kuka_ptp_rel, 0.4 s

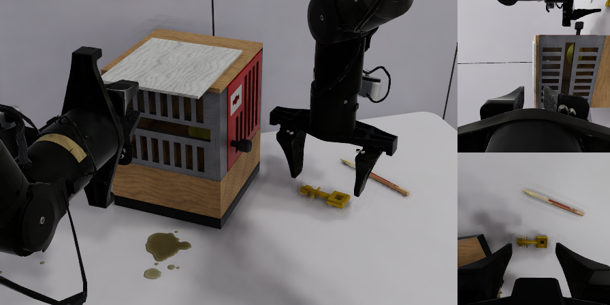R joints 6 128 -93 -3 56 55, 441 -260 33, 2 -2 -100, -75 -66 0, 81. L joints -38 117 -47 0 -66 -89, 411 0 196, 80 -60 -2, -1 1 -100, 26. Camera -233 103 509, 82 -27 -50, -32 -95 0

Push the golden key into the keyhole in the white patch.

R: PTP_REL {A1 2.24, A2 -6.17, A3 12.30, A4 -9.21, A5 -13.84, A6 -3.83}
R: GRIP(72.4)
L: GRIP(26.3)
